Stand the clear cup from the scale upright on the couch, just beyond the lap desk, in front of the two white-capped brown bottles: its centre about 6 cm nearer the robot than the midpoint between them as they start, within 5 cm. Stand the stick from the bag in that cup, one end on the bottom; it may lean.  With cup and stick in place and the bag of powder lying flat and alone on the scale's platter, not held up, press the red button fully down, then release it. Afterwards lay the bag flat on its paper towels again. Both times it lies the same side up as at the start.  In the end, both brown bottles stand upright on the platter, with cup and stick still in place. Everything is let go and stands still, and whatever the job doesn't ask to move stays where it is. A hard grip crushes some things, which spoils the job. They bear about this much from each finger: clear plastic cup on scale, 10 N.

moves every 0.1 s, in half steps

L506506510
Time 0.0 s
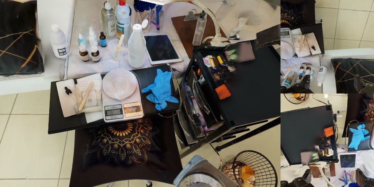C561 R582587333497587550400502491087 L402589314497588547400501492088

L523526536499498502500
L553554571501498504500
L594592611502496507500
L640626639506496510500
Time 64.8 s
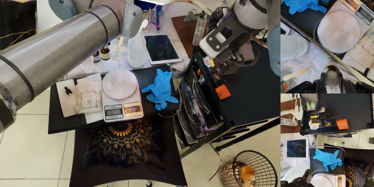C561 R549603336493597525517526405087 L470648382495600506432501427028

L678542309508546500490
L639534344506536500490
L609530364506530500490
L567518411504520501490
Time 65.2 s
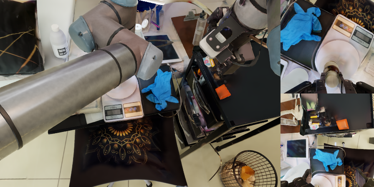C561 R549603336493597525517526405087 L488652362496600509421502439028

L538510446502512501490
L521504470502506501490
L510500486
L506498493
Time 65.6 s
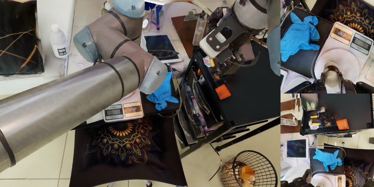C561 R549603336493597525517526405087 L492654357496599509419502442028

L502498499
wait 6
L500508500
L500518500
L500524500
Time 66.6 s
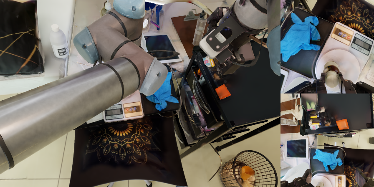C561 R549603336493597525517526405087 L492654357496599510419503442028

L498530499
L498530499
L498528499
L498520499
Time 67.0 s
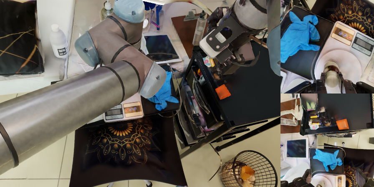C561 R549603336493597525517526405087 L492657357496599510419503442028

L498514499
L501510498498500499518
L501508498498500499518
L501506498498500499518
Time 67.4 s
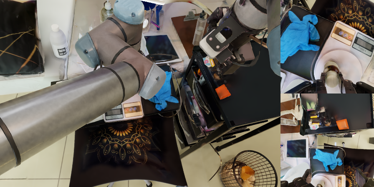C561 R549603336493597525517526405087 L492658357497599510419503441033

L501504498500500500518
L498476499500500500509
L498446499
L488424499
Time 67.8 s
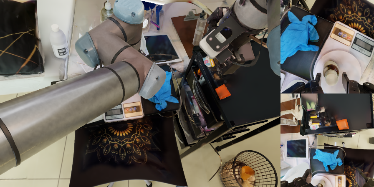C561 R549603336493597525517526405087 L492656357496599509419503441046

L482404499
L482424499
L485444500
L492466500
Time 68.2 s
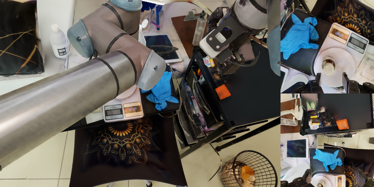C561 R549603336493597525517526405087 L490648357496599509419503441046

L496480501
L499486502
L499490502
L501492502
